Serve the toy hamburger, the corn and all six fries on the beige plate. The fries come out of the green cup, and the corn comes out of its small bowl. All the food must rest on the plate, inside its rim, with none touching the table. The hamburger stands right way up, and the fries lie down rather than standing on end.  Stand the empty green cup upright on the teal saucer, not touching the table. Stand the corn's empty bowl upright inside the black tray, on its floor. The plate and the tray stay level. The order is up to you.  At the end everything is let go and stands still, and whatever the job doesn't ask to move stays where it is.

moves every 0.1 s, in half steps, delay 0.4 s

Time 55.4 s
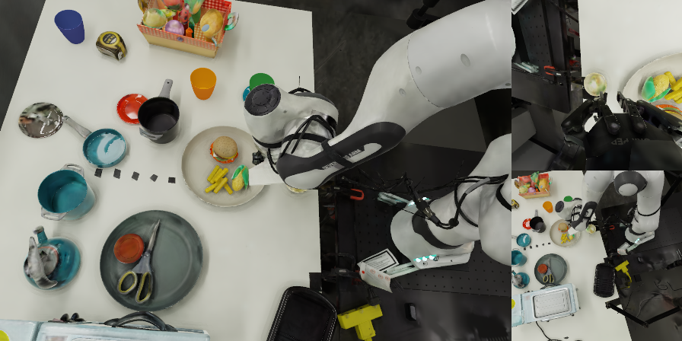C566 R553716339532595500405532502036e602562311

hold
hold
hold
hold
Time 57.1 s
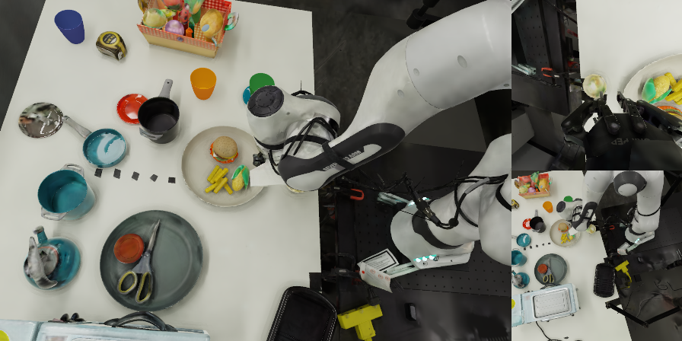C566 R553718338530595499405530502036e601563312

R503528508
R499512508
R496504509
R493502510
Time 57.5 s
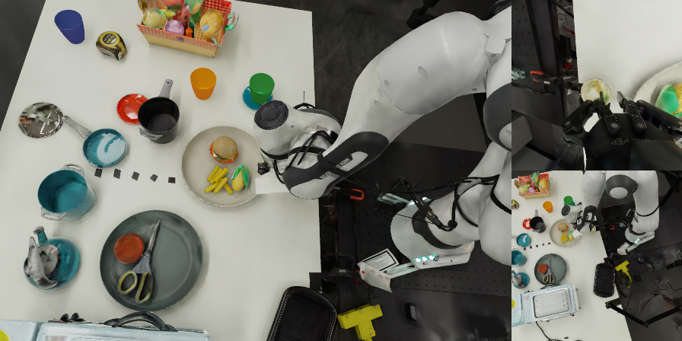C566 R558730337530595498405530502036e595568314

R495502511
R496502509
R497504507
R498504504
R500504500
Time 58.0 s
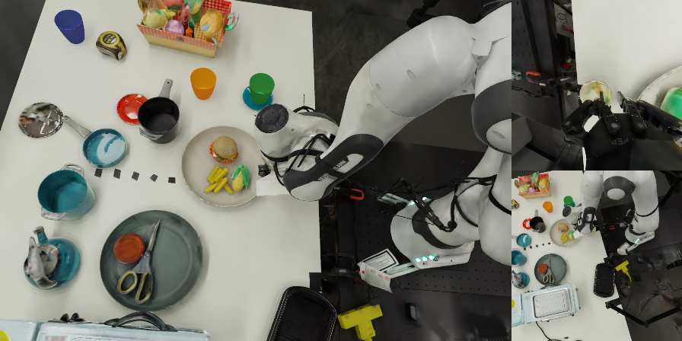C566 R558732337530595498405530502036e593569315

hold
hold
hold
hold
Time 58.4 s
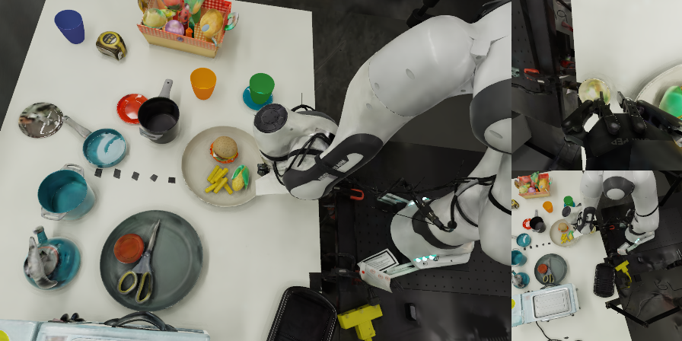C566 R558732338530595499405530501036e593569315

R501498498500500500464
R501498498500500500464
R501498498500500500467
R501498498500500500476
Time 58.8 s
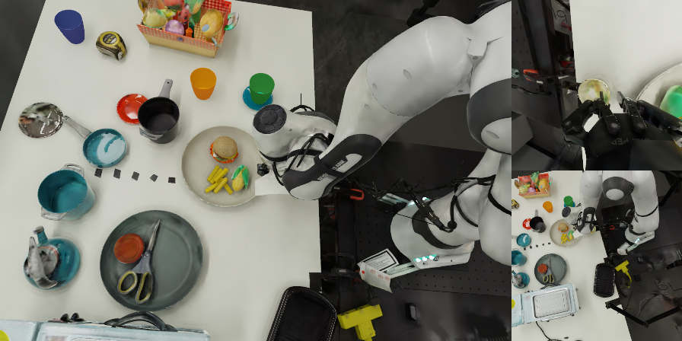C566 R558732338531595499405531502036e593570315

R501498498500500500485
R501498498500500500494
hold
hold
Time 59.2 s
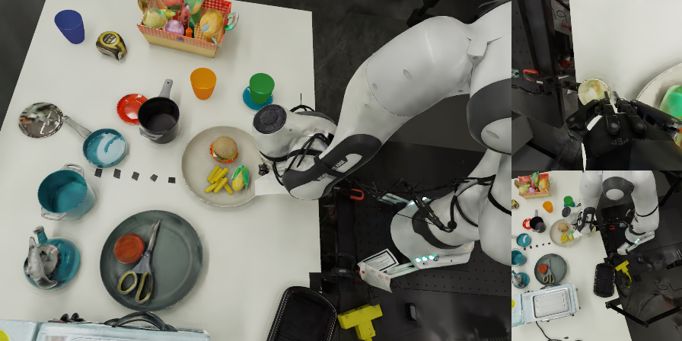C566 R558732338531595499405531502011e593570315

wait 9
R501474498
R501452498
R501412494500502500497
R503380488500504500497
R505386441500522500497
R509402393499538502497
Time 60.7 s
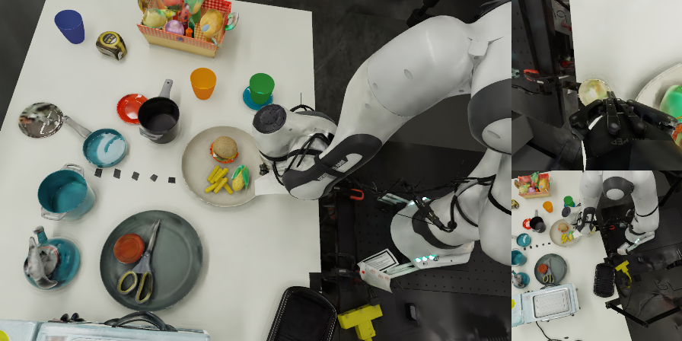C566 R558732338531595499405531502003e594569315

R511442346497554503497
R515472322497562503497
R518490316497568501497
R516498320497570501497
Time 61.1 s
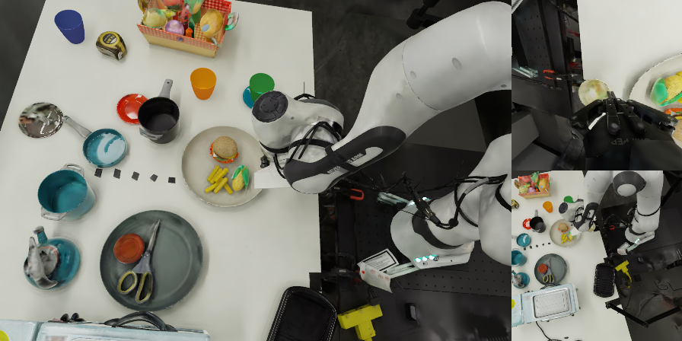C566 R557718336532595499405532508003e603562311

R509500326498572504497
R506500329500572504497
R503498330500572504497
R503498331500572504497
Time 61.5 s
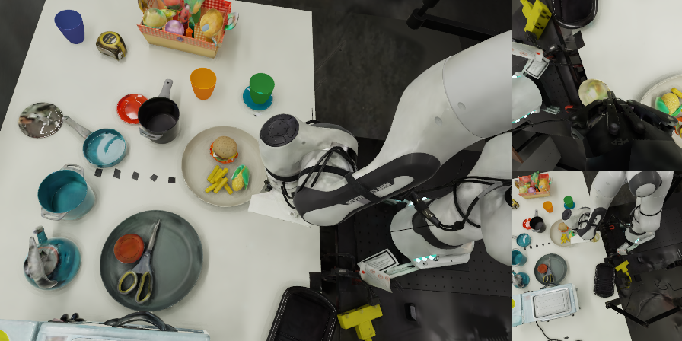C566 R558712310530595489412532536003e611557303

R502498333500574504497
R501498335500574504497
R500502337501572503497
R499504341501572503497
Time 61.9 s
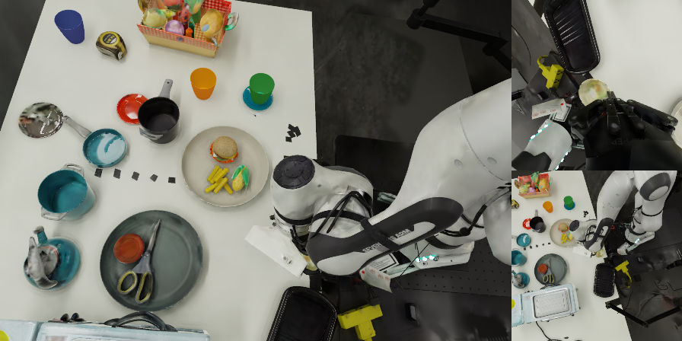C566 R559713282525595479430532564003e613556296

R498538377501558503497
R496572413501544503497
R492600457500528500497
R486616483501518498497
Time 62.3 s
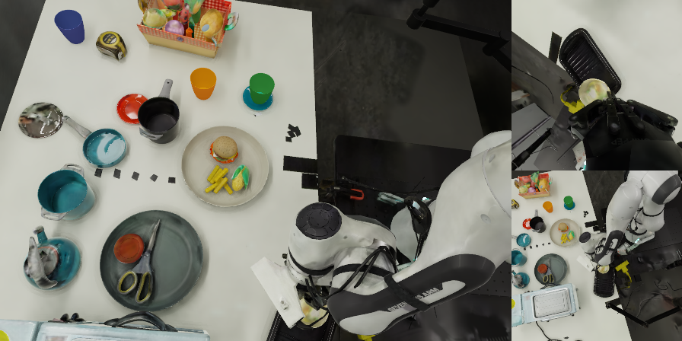C566 R560712255515595472457532585003e614556290

R480606496499510497497
R478592499
R478564499
R480540500
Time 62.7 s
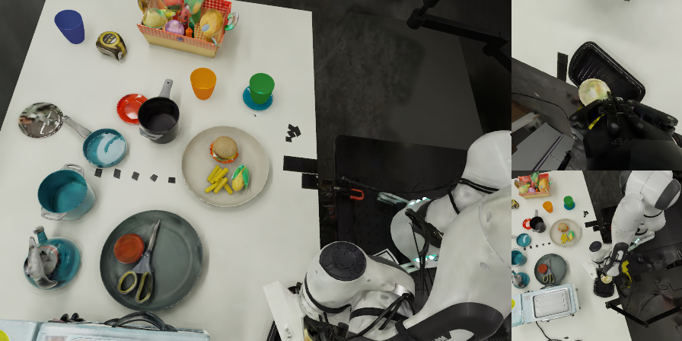C566 R562720241508595471476530592003e607560284

R483522499
R484512502
R486508503
R487508505
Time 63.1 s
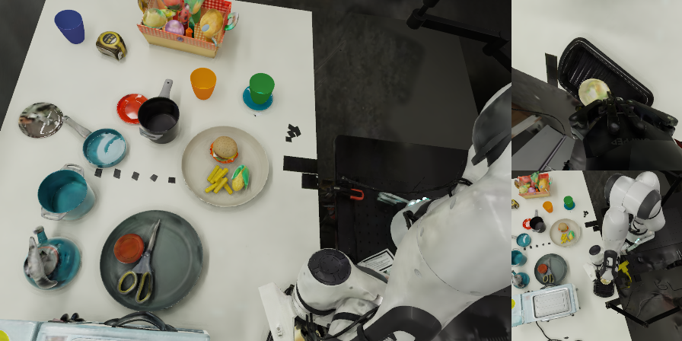C566 R562729241509595471479530593003e595567283

R489510504
R494510504
R497508503
R498504499
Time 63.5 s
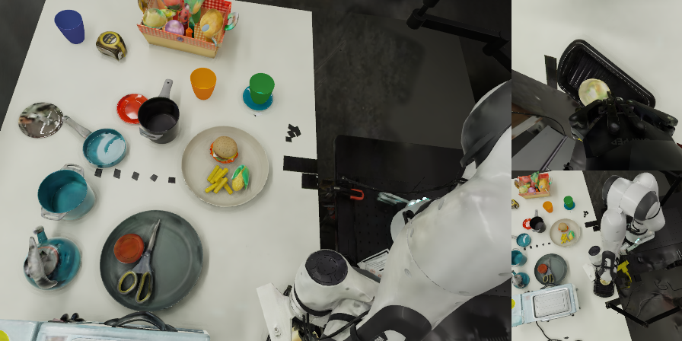C566 R561730240508595470479531593003e593568284

hold
hold
hold
hold
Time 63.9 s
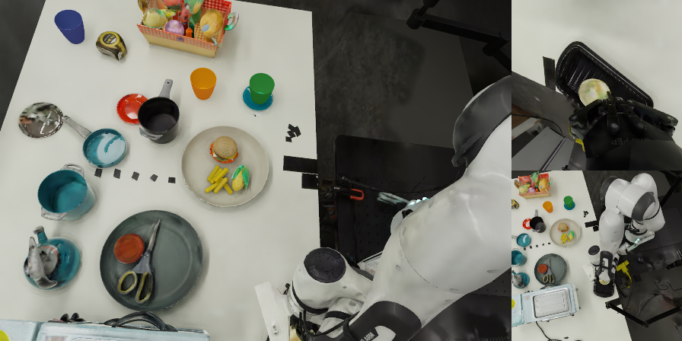C566 R560731241508595470479531593003e592569284

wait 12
R504498502
R503500503
R503500503
R503500503
hold
hold
hold
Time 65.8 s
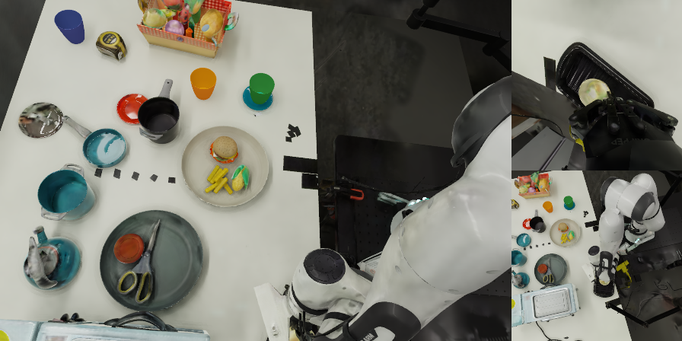C566 R560731241507595470478531593003e592570284

hold
R500500500500500500540
R500500500500500500540
R500500500500500500540
R500500500500500500531
R500500500500500500523
R500500500500500500514
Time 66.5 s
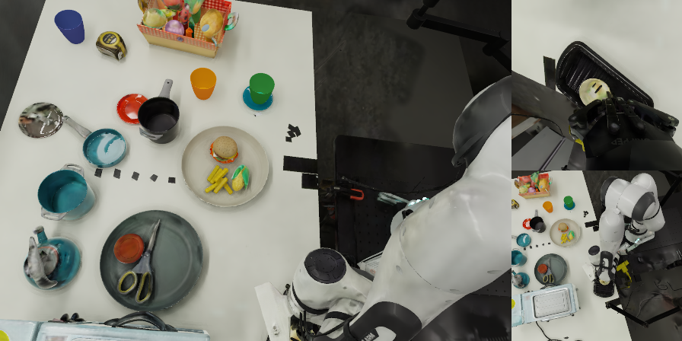C566 R560731241507595470478531593010e592569284

R500500500500500500506
hold
hold
hold
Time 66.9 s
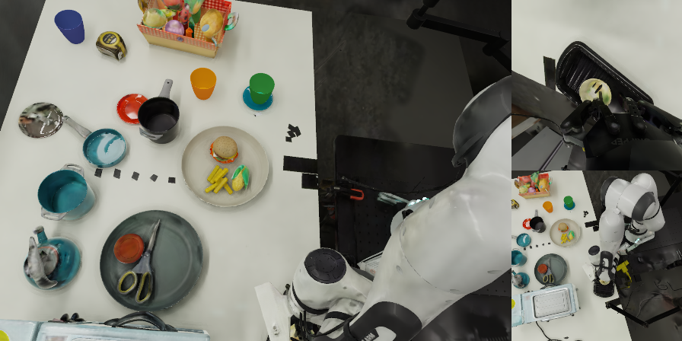C566 R560731241507595470478531593046e592569284

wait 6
R499480508
R496458514
R502430520
R509406524
R533398520
R554396517
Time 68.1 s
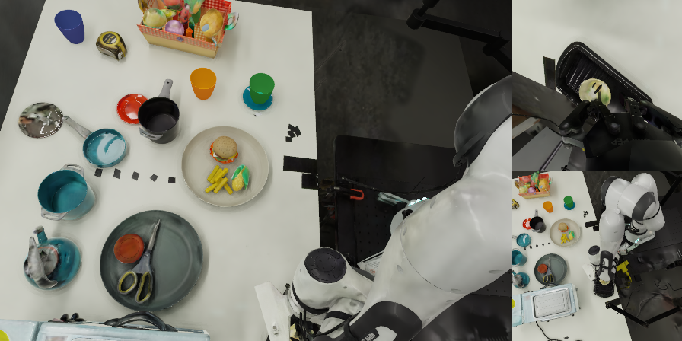C566 R560731241507595470478531593045e593568284

R578406511
R590416508
R586430507
R578440505
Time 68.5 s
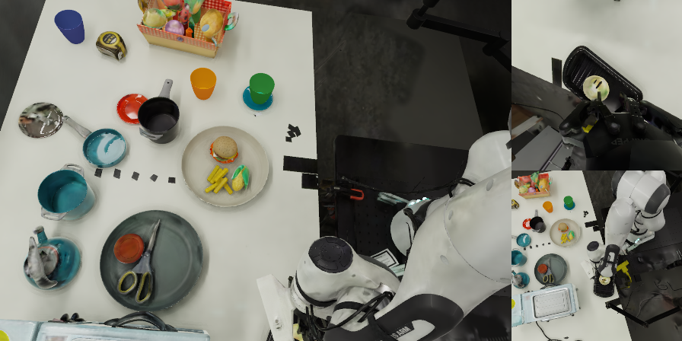C566 R560720244507595469479532592045e606561285

R553458503
R530474502
R513486499
R506494496
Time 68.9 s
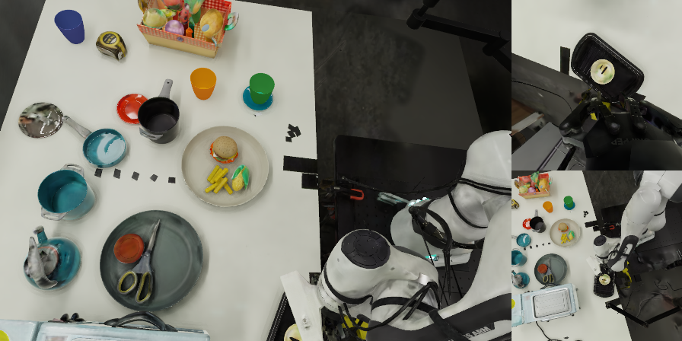C566 R571709244508595470478531592045e626554286

R503498493
R504500491
R501500492
R501498494
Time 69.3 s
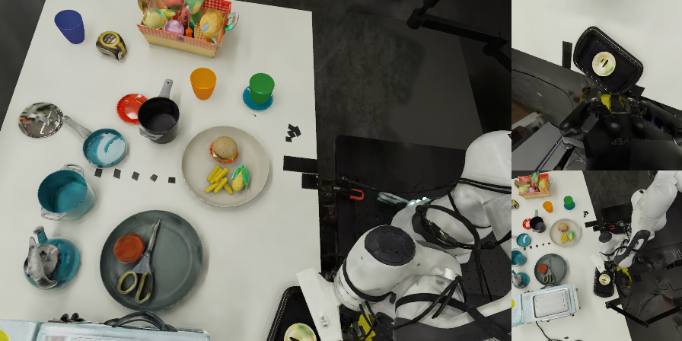C566 R576705246507595471477530593045e637552287

R497498497
R496498498
R494498498
R494498498
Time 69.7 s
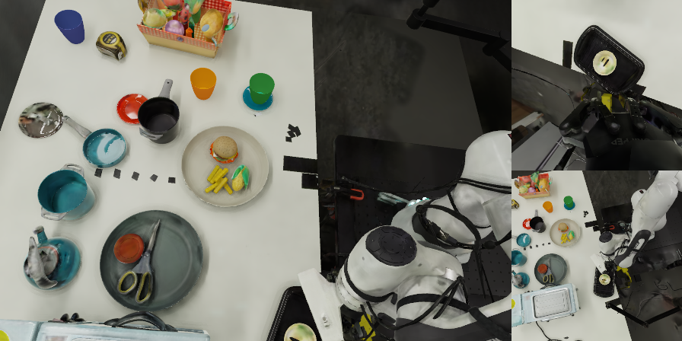C566 R577705245507595470478530593045e638552287

R494498498
hold
hold
hold
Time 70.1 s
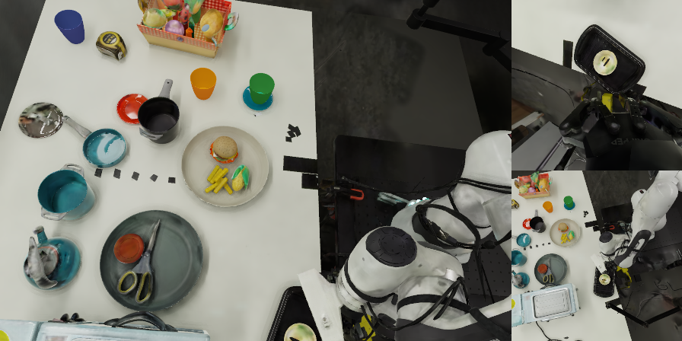C566 R577705245507595470478531593045e638552287

hold
hold
hold
hold
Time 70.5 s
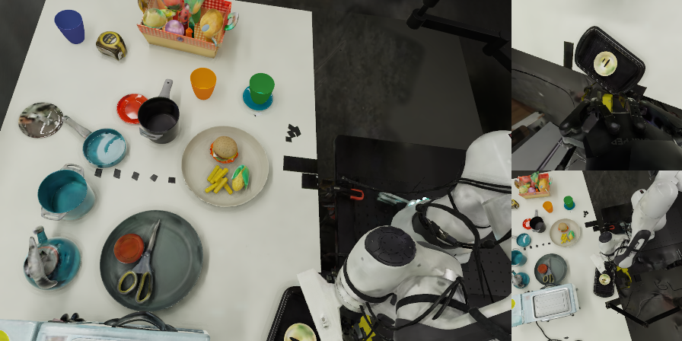C566 R576704245507595470478531593045e638552287

hold
hold
hold
hold
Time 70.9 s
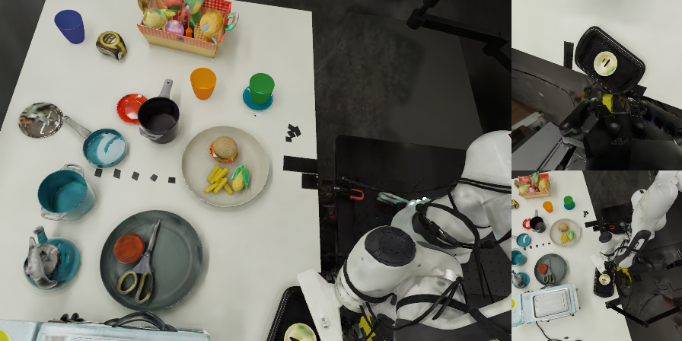C566 R576704245507595470478531593045e638552287

hold
hold
hold
hold
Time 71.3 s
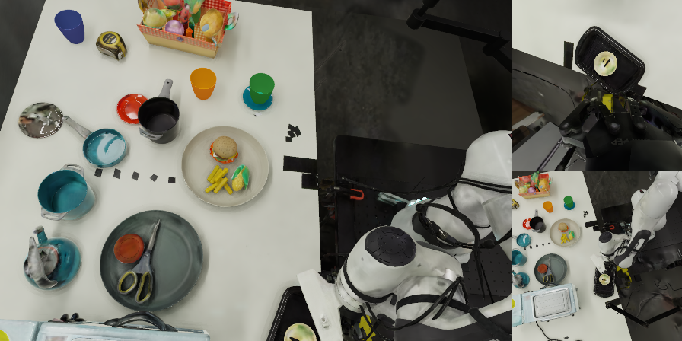C566 R576704245507595470478531593045e638552287

done
